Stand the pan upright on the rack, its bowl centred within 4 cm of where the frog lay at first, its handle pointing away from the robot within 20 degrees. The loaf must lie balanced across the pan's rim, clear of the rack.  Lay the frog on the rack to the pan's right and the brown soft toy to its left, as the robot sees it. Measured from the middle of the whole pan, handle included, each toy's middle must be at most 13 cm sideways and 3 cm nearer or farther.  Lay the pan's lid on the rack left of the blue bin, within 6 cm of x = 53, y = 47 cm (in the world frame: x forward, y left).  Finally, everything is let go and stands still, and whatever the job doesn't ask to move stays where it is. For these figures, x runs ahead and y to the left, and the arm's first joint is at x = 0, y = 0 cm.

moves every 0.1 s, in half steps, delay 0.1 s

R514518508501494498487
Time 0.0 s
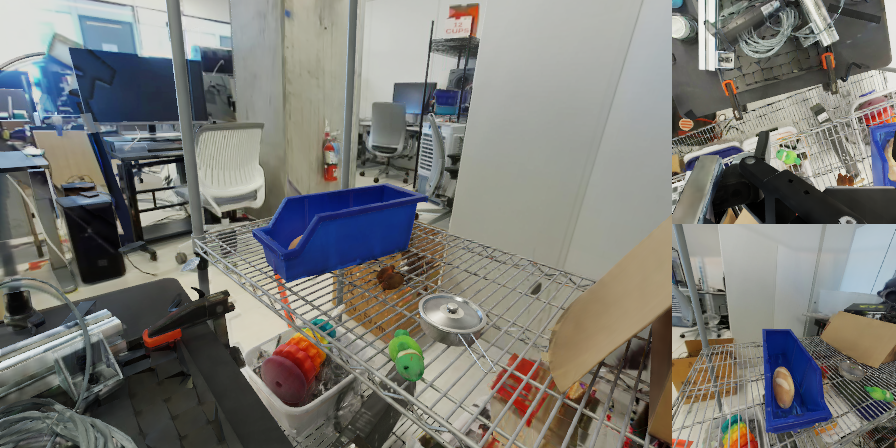C521 R470456319490599502459494591087e383401245

R529538514503488497487
R545560522504480495489
R556574527505476493500
R560578528505476493500
R562578527506474491500
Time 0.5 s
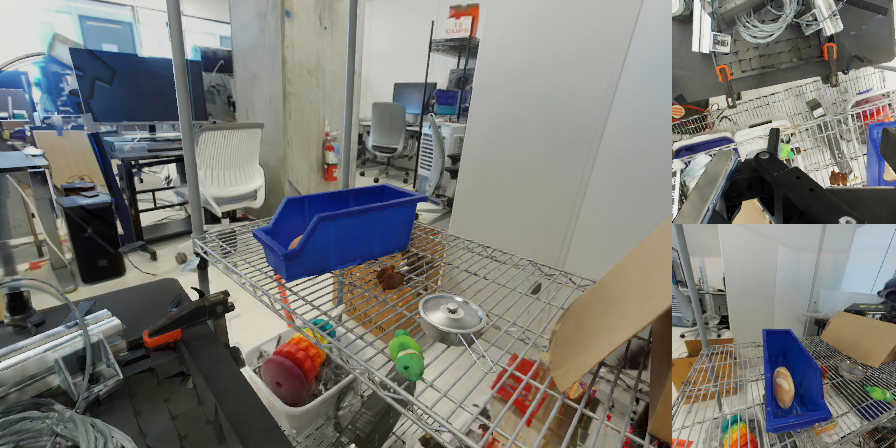C521 R475464322491600503452493587074e386399247

R562578527506474491500
R562576527506472491500
R562576529506472491500
R562576529504472491500
R562576529504472491500
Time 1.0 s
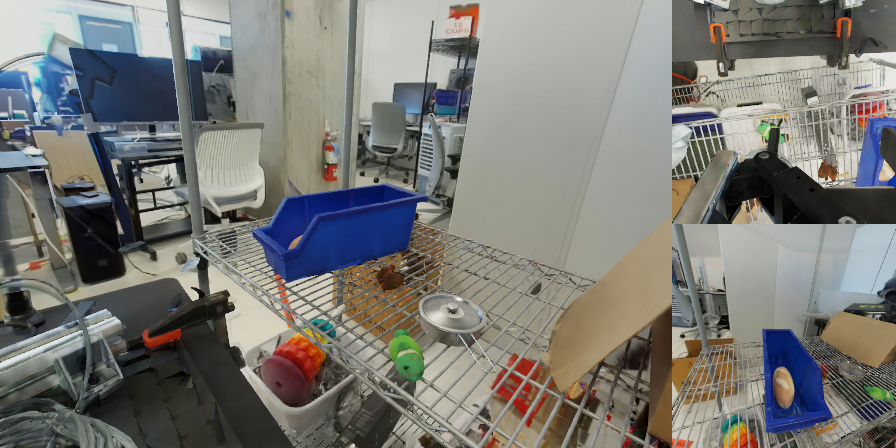C521 R485478327495600506439492579074e394396251

R563578530504472491500
R563578530506472491500
R563576530506472491500
R563578530506472491500
R565578531506472491500
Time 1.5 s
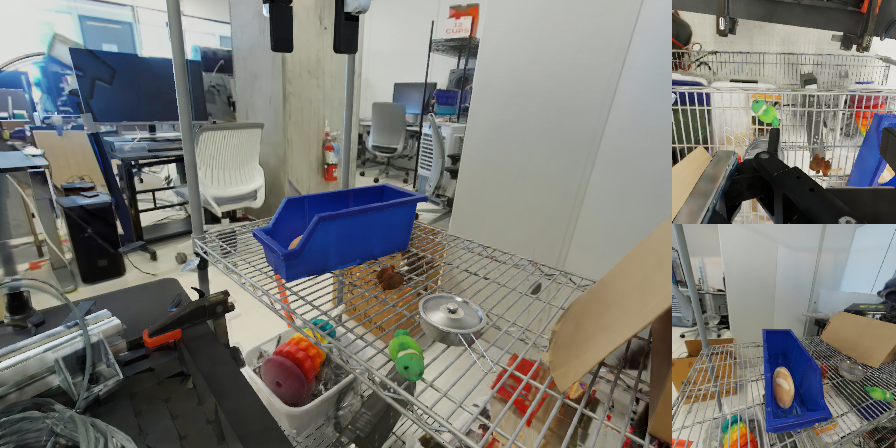C521 R496492332499600509427493568074e404392257

R563578530506474491500
R565578532506474491500
R564578534506472491500
R563576536506472491500
R564576539507474494500
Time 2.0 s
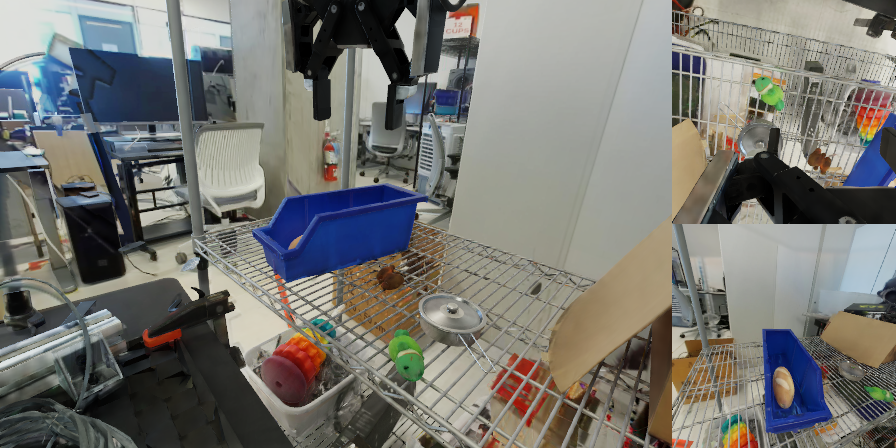C521 R506507336502599512417496555074e417391266

R568574540507474494500
R572574542507474494500
R572570542507476492500
R567564538505478493500
R559554535505480493500
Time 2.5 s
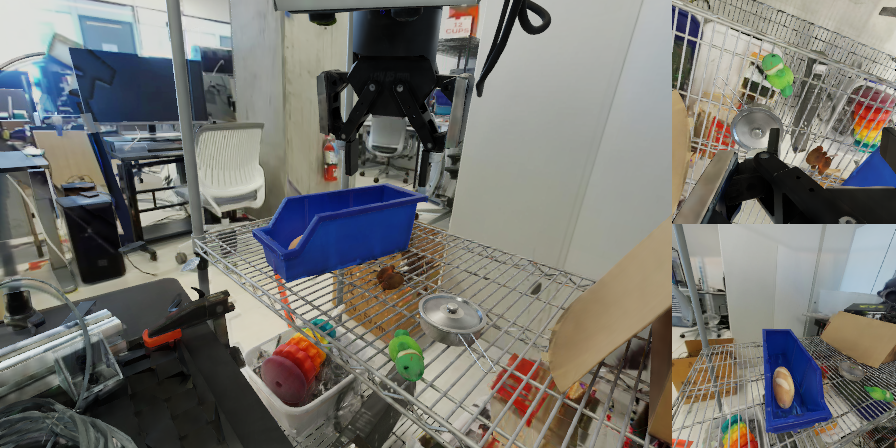C521 R515521341504599516409497541074e430392276

R551544529505484493500
R545534527504486495500
R535520520504490495500
R531514519504492495500
R529512518504494495500
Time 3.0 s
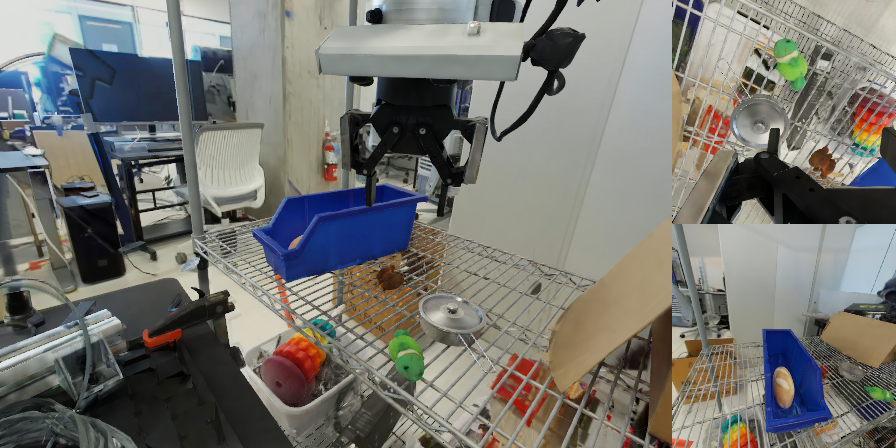C521 R521529344504598517406498533074e438395284

R527512517504494495500
R527512517504494495500
R527514517503494497500
R527514517503494497500
R524510516503494497500
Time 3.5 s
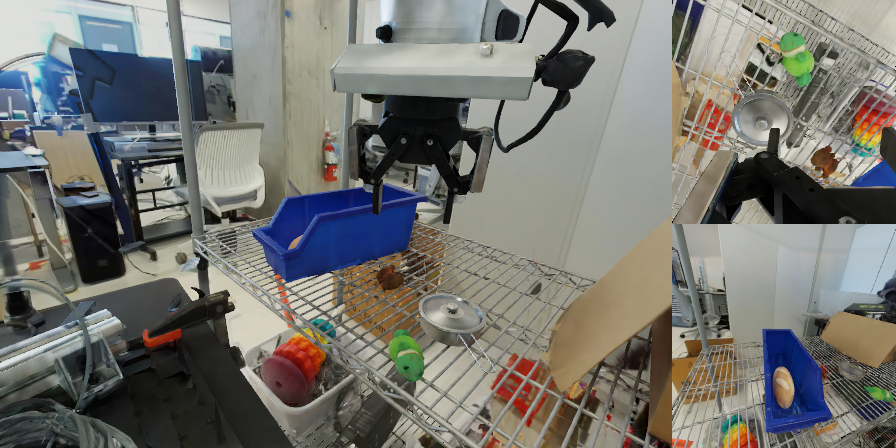C521 R523531346505598518405499530074e441396286

R521506513503496497500
R517500511
R515498510
R515496510
R515496510
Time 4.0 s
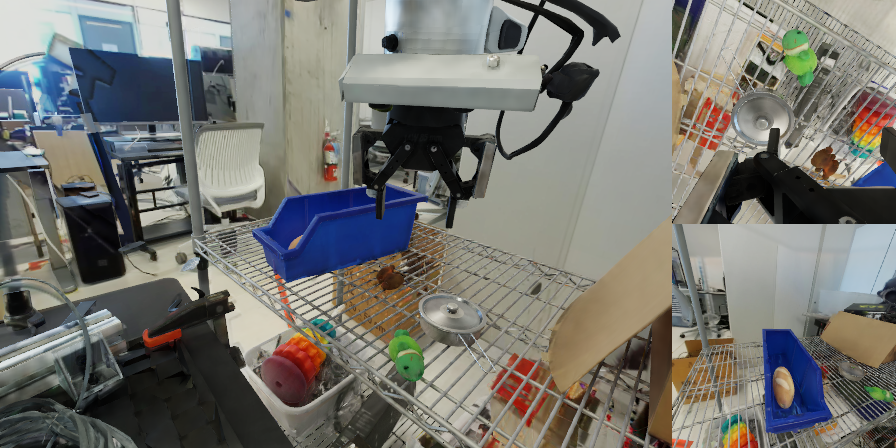C521 R524533346504598518404499529074e442397287

R514498508
R509500504
R506502500
hold
hold
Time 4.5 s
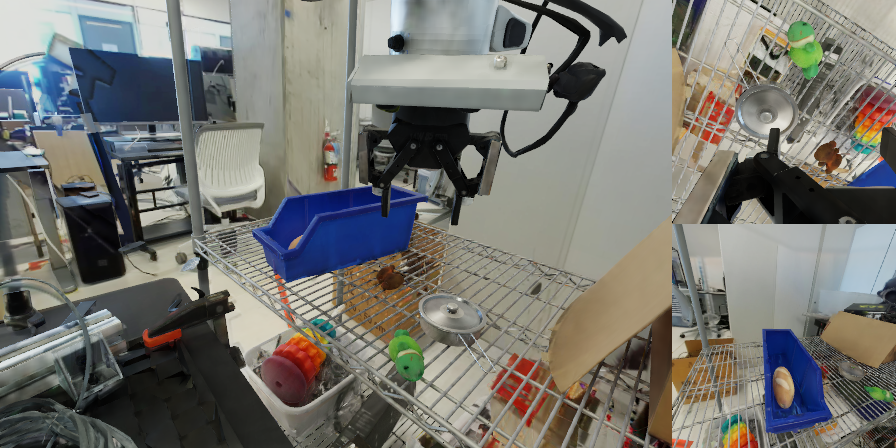C521 R526532347505598520404500528074e443397288

hold
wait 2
R499518497496492499500
R498536495494486500500
R499564491487476499500
R501586487483468500500
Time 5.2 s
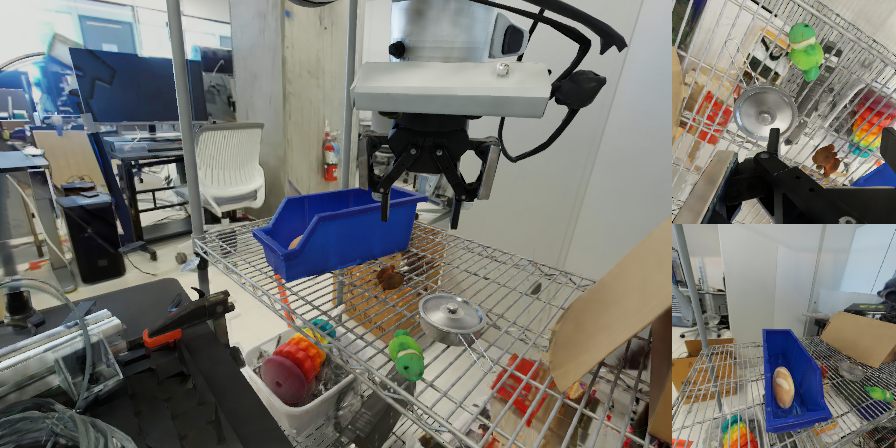C521 R526535347505598519403500524074e444398289

R504578489485472500500
R509584488483468500500
R512586487483466500500
R511572489485470500500
R511578489485468500500
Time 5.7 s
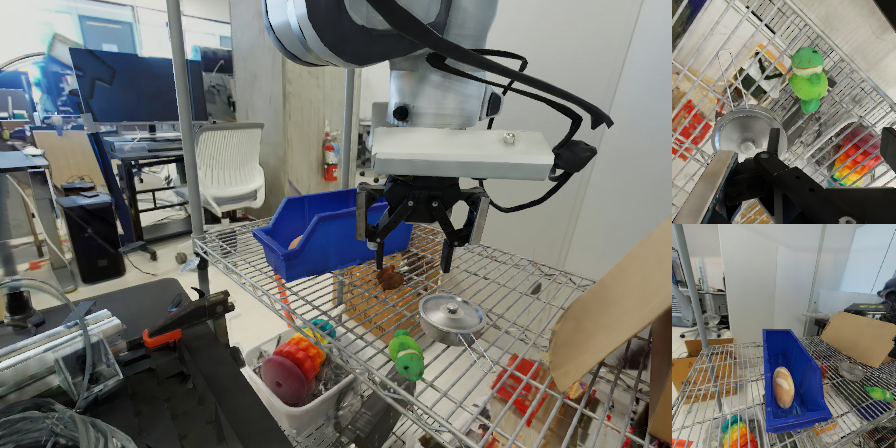C521 R525549345501599510400501506074e452404296

R511584489483464500500
R510572491486470498500
R509580493487476499500
R509586495490482498500
R509572495492486499500
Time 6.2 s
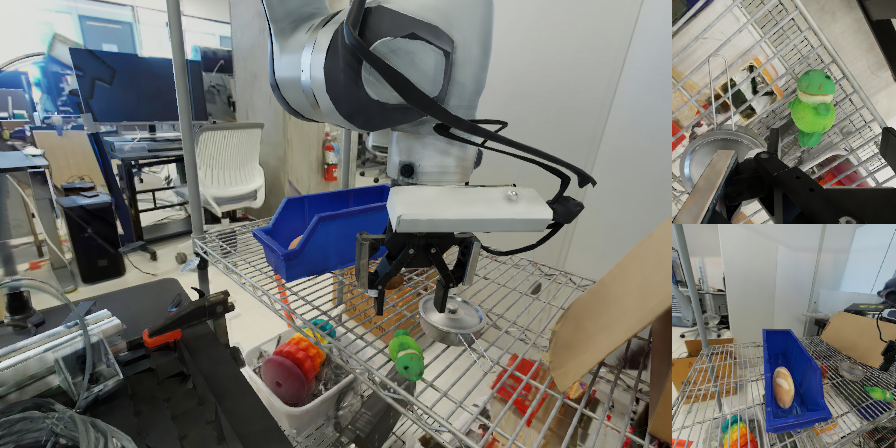C521 R525563343499600503401499488074e459412302

R508570497494490498500
R509566499496494499500
R509556499
R509548499
R509530499
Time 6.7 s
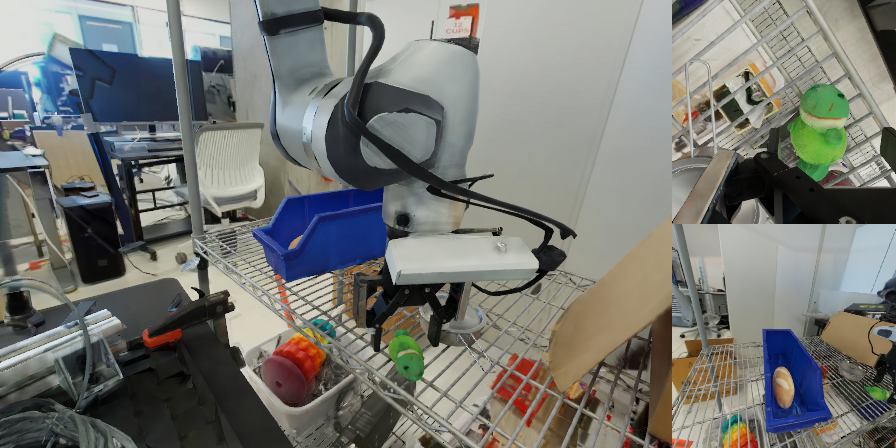C521 R525576343499600500401499485074e465419307

R509514499
R509504499
R507498499
R505498498498498499460
R501498498498500499460
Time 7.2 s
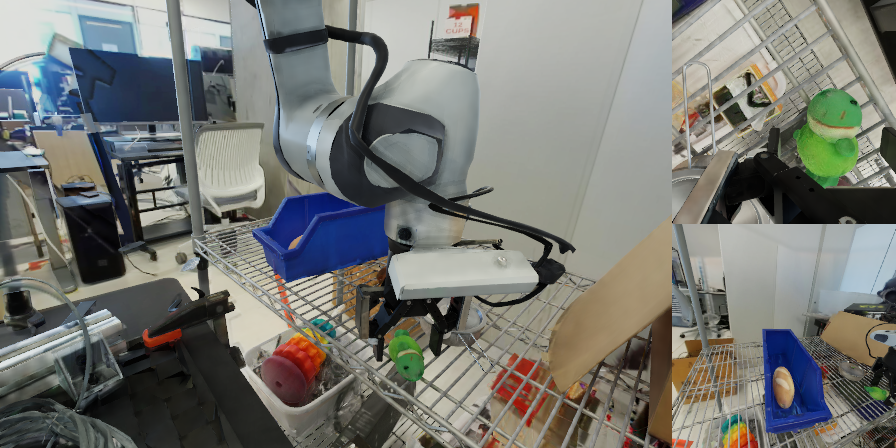C521 R526579343500600500401500484073e467422308

R499500497498500499460
R496500499500502500460
R496500499500502500460
R496500499500502500460
R496500499500502500464
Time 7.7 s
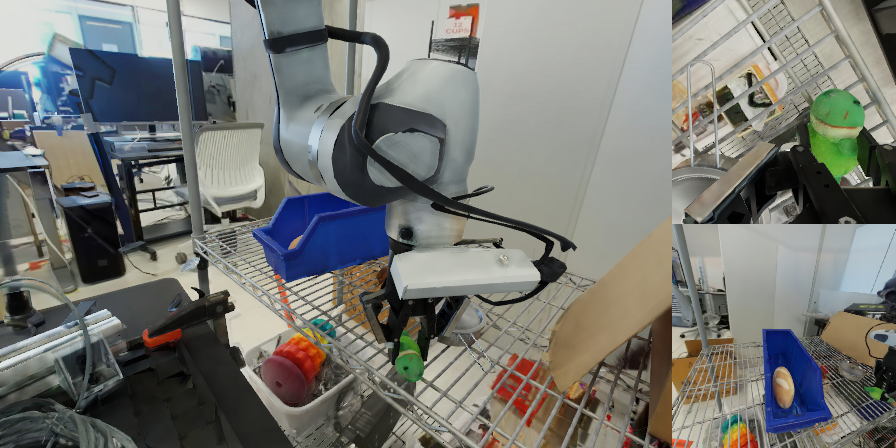C521 R527579343500600500402500483034e467422308

R496500499500502500466
R496500499500500500466
R496500499500500500466
hold
hold
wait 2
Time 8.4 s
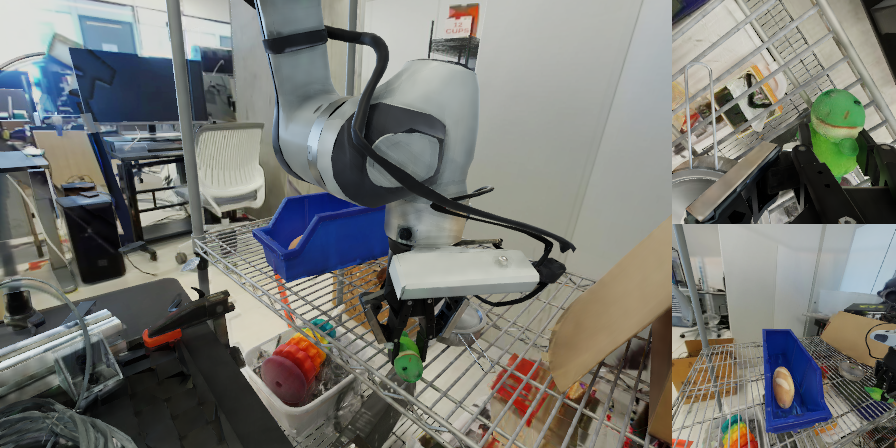C521 R526579343500600500401500483033e467422308

R501474498
R503450499
R518430488500510500490
R532418474499520502490
R547430452499532504490
R559450440498542506490
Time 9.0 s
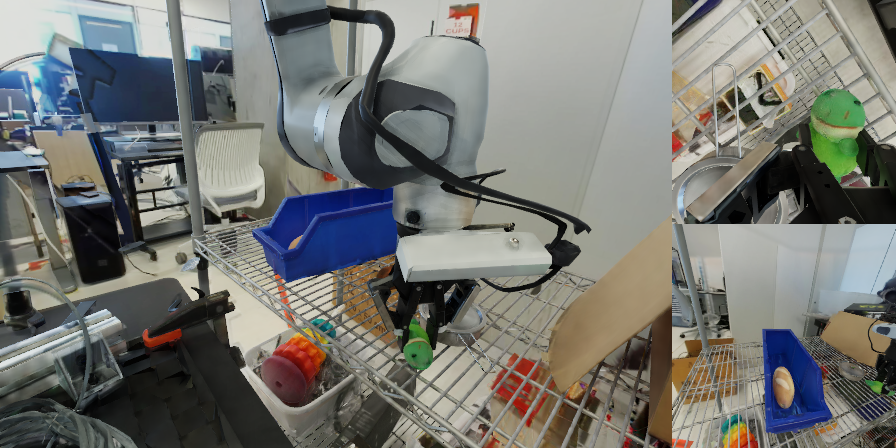C521 R530573342502600501401502489033e466419306

R567470436498548506490
R571484440500550506490
R551490464500536506490
R556496469500536506490
R562500469500540506490
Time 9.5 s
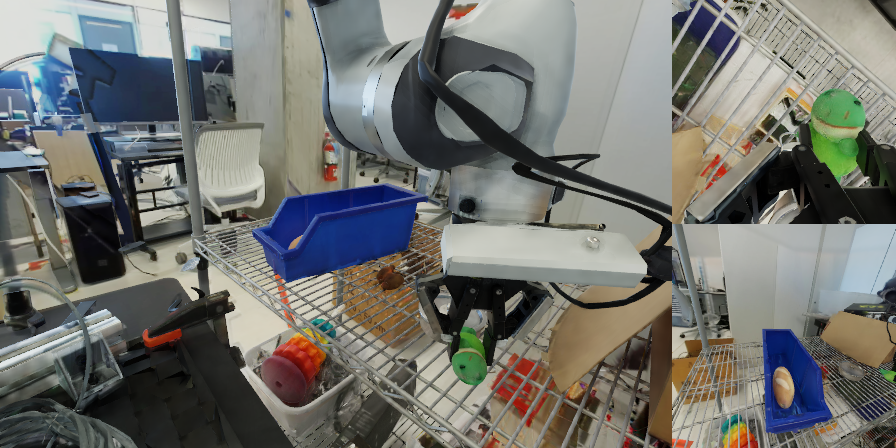C521 R542567330503600500401503515033e467418301

R551502480500532506490
R552514478500530506490
R549520481500528506490
R543524483501526507490
R532530491501518507490
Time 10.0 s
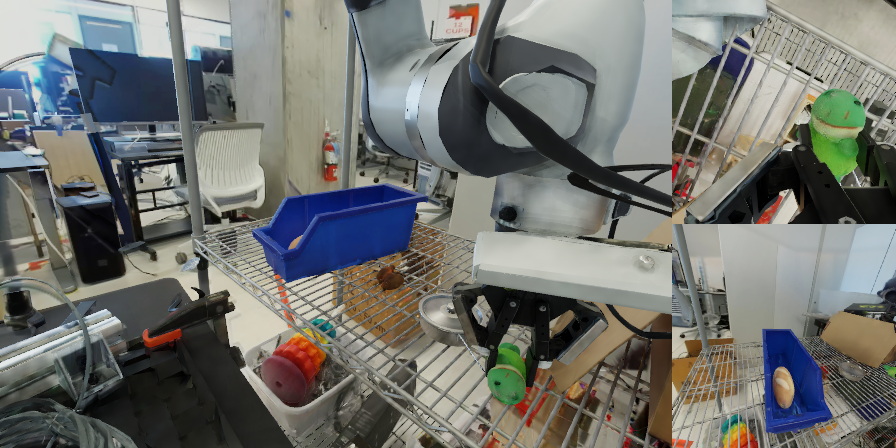C521 R550568324502600499406503534033e471420301

R520534499501510507490
R512534507500506506490
R508530512500504504490
R509524514
R509520514
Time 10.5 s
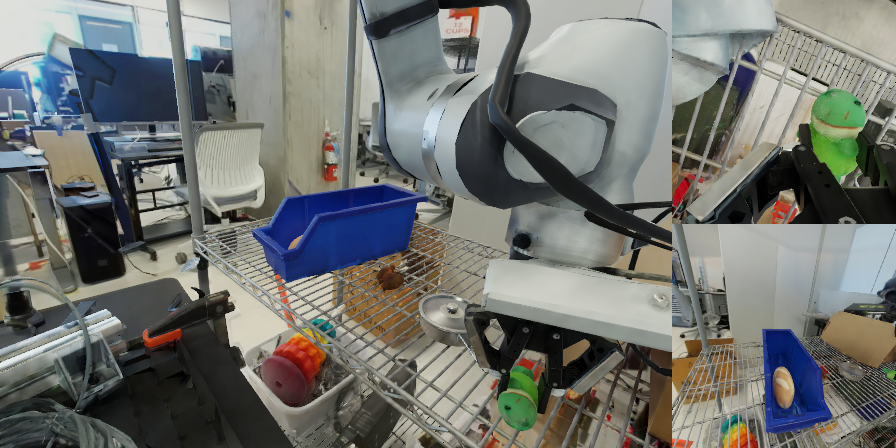C521 R552574322501600499408502539033e474425301

R509520514
R509520514
R512518513
R514514514
R514510514
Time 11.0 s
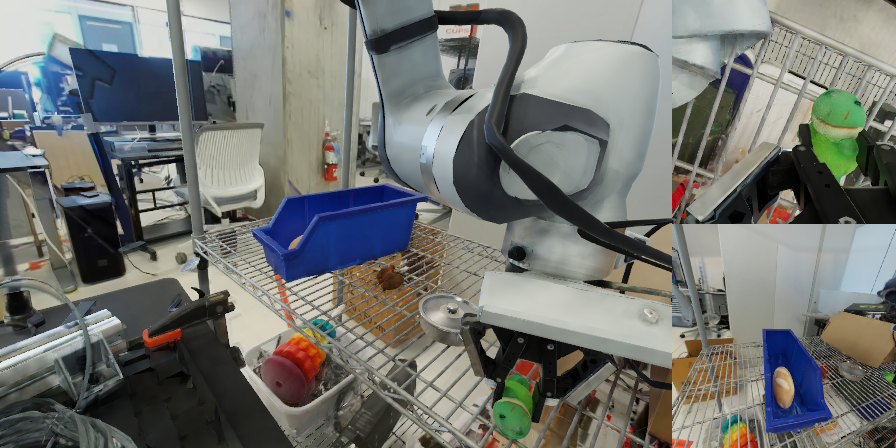C521 R552577322500600498408501539033e475427302

R514506514
R514504512
R513502512
R513502512
R511502511
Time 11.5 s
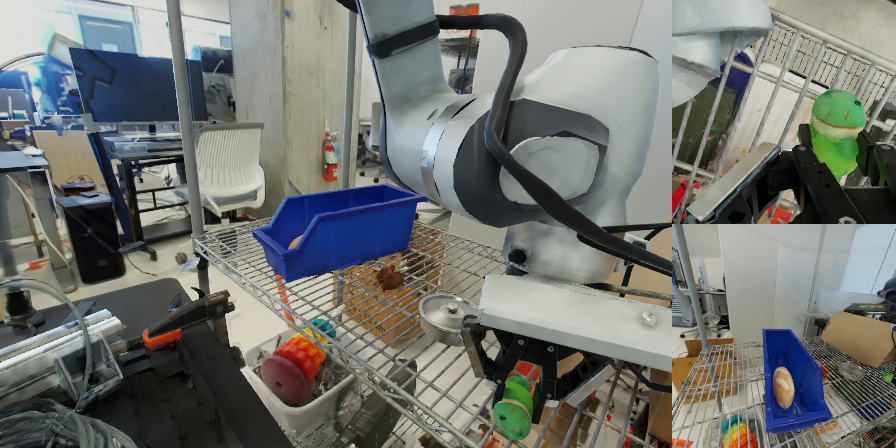C521 R553578323500600498408501540033e476428302

R508502507
R503502503
hold
hold
R496498499
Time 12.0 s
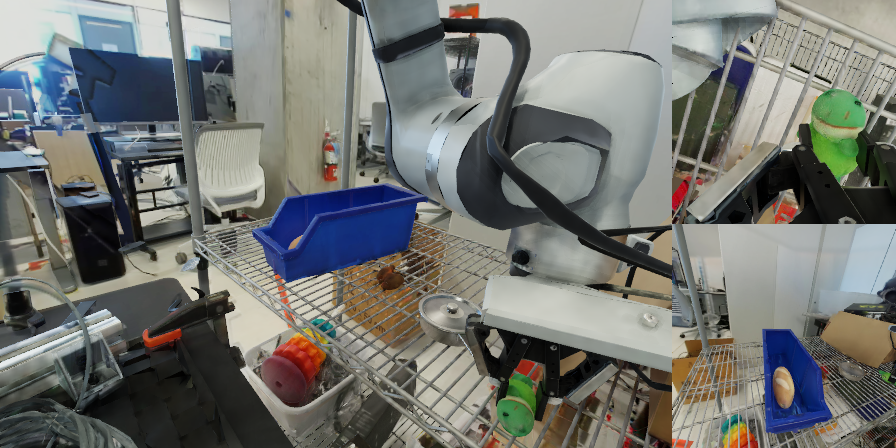C521 R554578324501600500409501541033e476429303

R496498499
R496498499
R496498499
R496498499
R496498499
R496498499
R498498499499500502528
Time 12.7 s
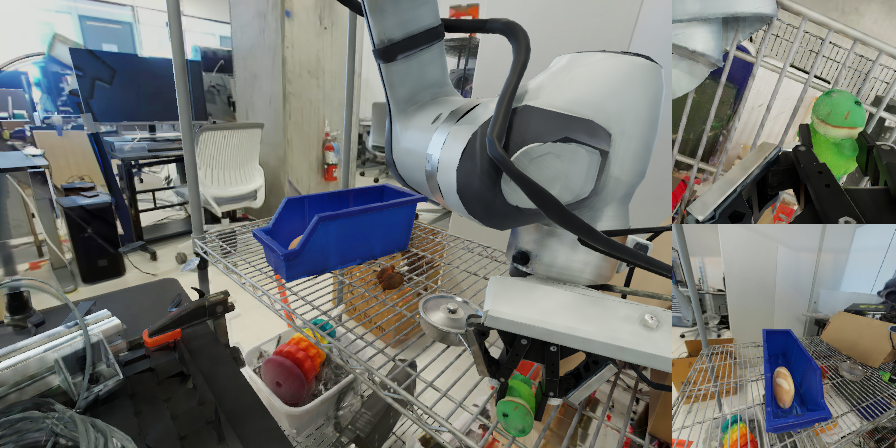C521 R554578324500600500408501540033e476429303

R498496499499500502528
R500496500500500500528
R501496498500500500521
R501498498500500500512
hold
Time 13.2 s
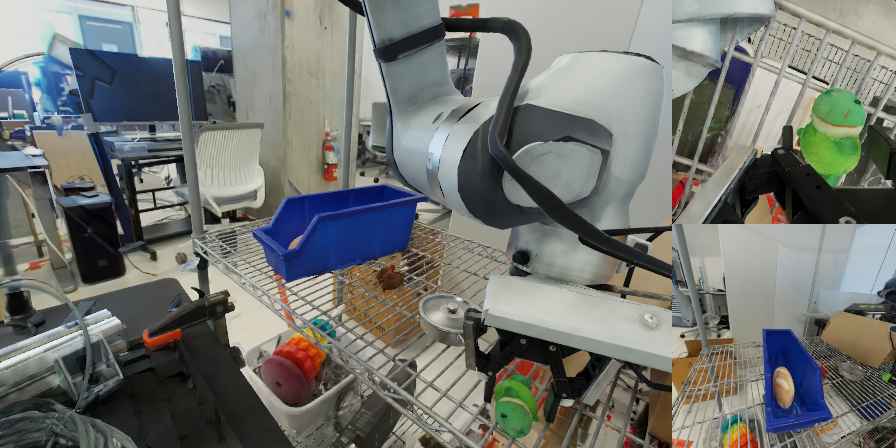C521 R554578324500600499408500540059e476429303

hold
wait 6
R498470499
R498444499
R497422507500506500484
R490412513500514500484
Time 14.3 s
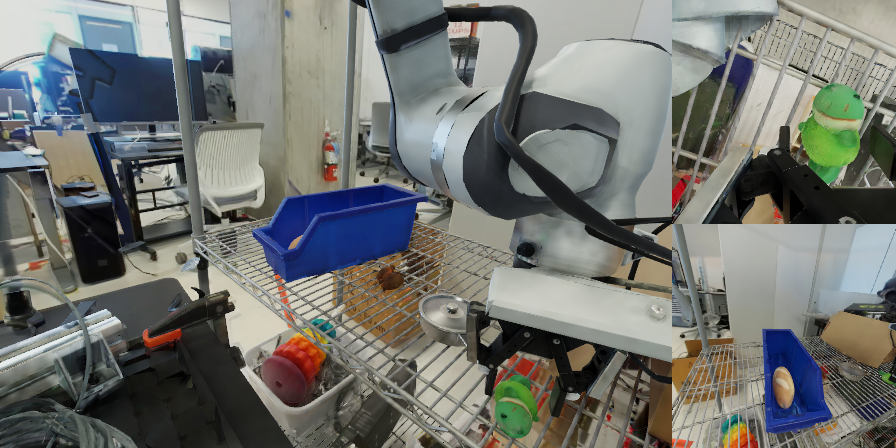C521 R555574325499600500409499540058e475427302

R485432511498530499487
R479458509496544499500
R478482506496552500500
R478496506496556500500
R481500505496558499500
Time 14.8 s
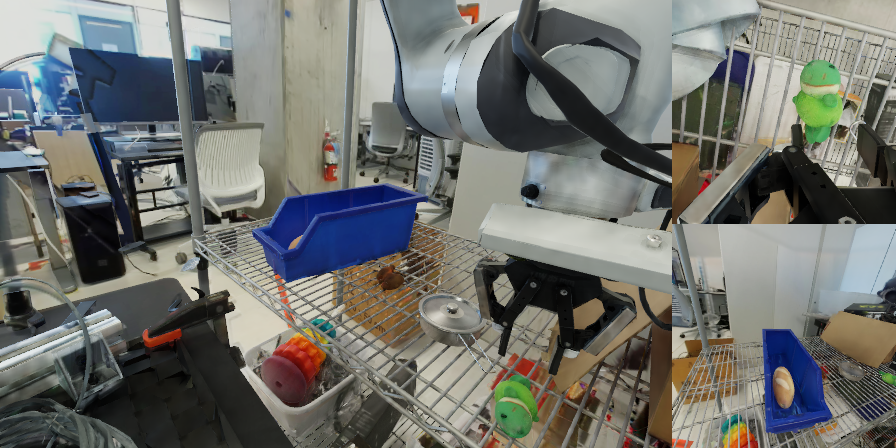C521 R555564327499600501418499557044e470421302

R485498505496558499500
R487498506496560499500
R486498507498560499500
R488498508498560499500
R488500508498560499500
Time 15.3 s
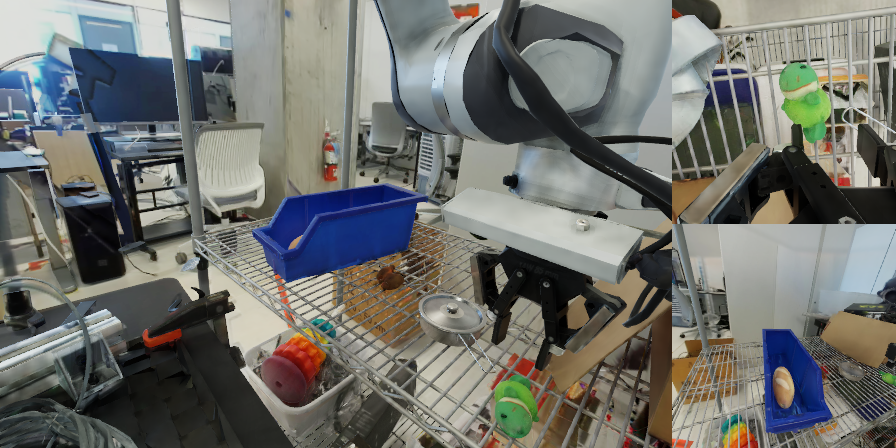C521 R553563329499600501442499582044e468421305

R490500509496560499500
R489502511496560499500
R491502512496558499500
R491504512496558499500
R494506510496560500500
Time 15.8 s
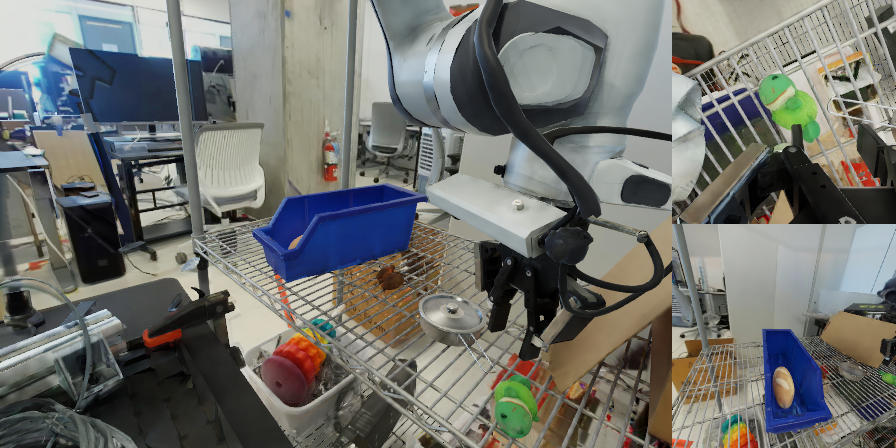C521 R552562331499600502473498596044e466421308

R494508510496560500500
R496510511496560499500
R499510513494560498500
R500512511494560498500
R500512511494560498500
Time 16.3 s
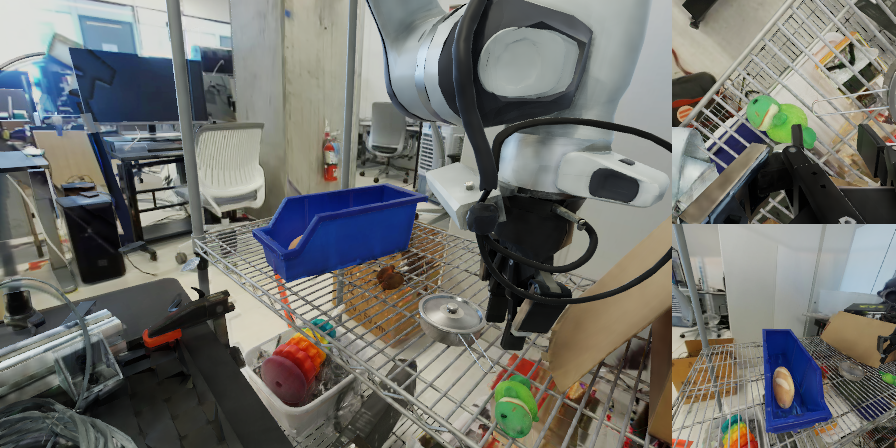C521 R550561334499600502508498600044e463421310

R502512512494558498500
R504512512494558498500
R504512512494560498500
R506512513494560498500
R506512513494560500500
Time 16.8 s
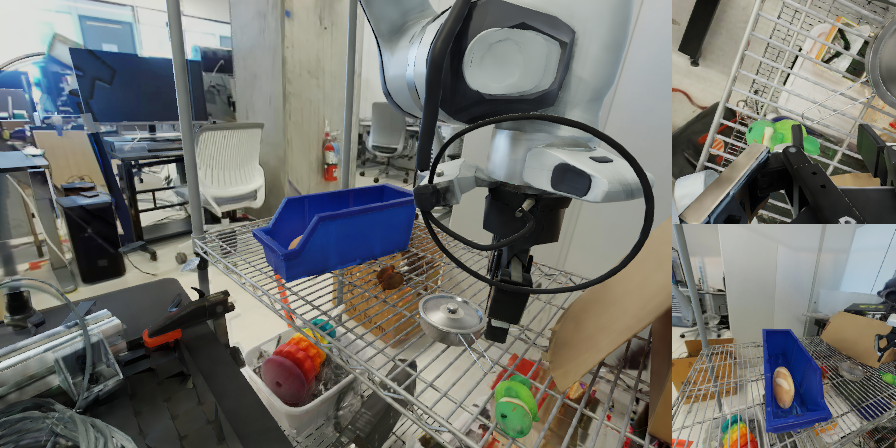C521 R549561337499600502542499591044e461421313

R506512513494560500500
R506512513494560498500
R507512514494558498500
R506512513494558498500
R506512513494560498500
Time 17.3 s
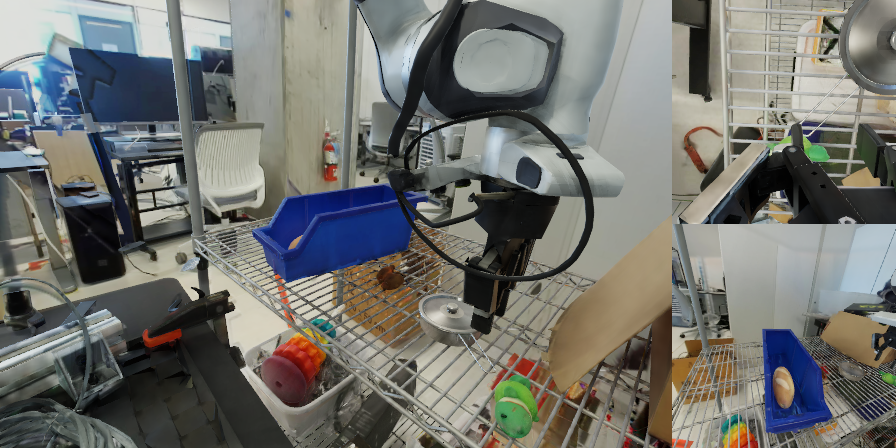C521 R548561339499600502570500571044e459422316

R506510513494560498500
R506510511494560498500
R506510511494560498500
R506510511494560498500
R506510511494558498500
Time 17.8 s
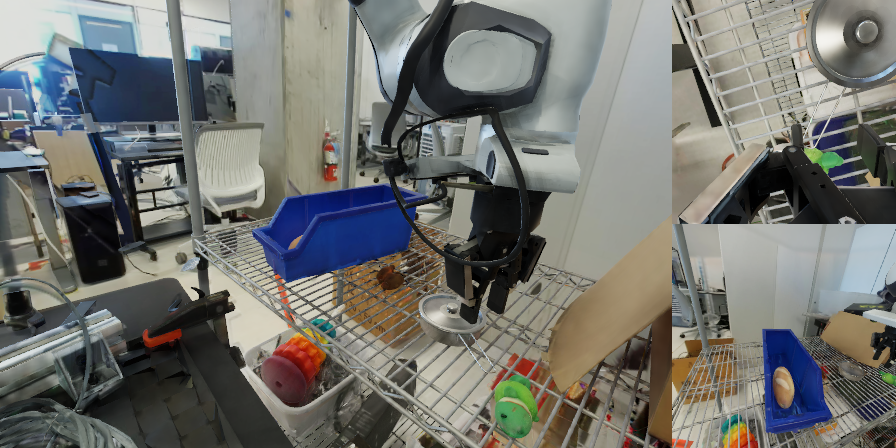C521 R548560342499600502590500543044e457423319

R506510513494558498500
R507510509494550498500
R508512507494542498500
R509512504494528498500
R511512500494518498500
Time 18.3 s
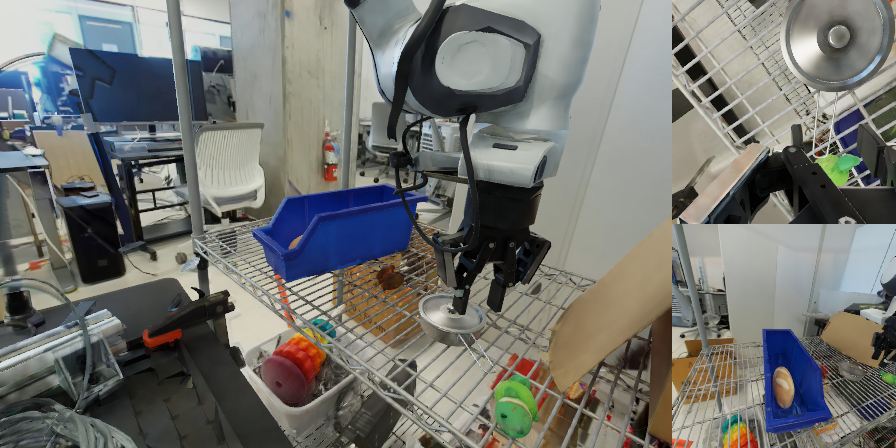C521 R547560345499600502599501515044e455424321

R512510498494512498500
R510510497494508498500
R510510497494506498500
R509510499494506498500
R509510499494506498500
